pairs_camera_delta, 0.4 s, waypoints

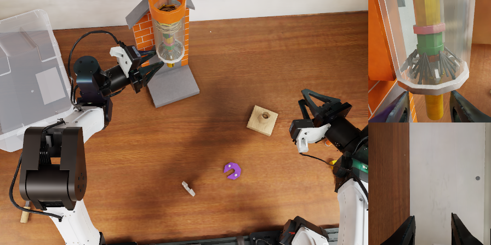R 287 -56 724, -47 -70 54, -3 -60 -80, 31. L -73 -167 804, 86 -47 19, 50 82 -26, 36. Camera 893, 0 -37 -93

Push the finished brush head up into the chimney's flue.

R: position x=+16 y=-10 z=+7 rotation rx=-8.1 ry=-6.4 rz=+8.1 grip=+7 | L: position x=-24 y=+35 z=-18 rotation rx=+0.7 ry=+0.1 rz=-0.1 grip=-1
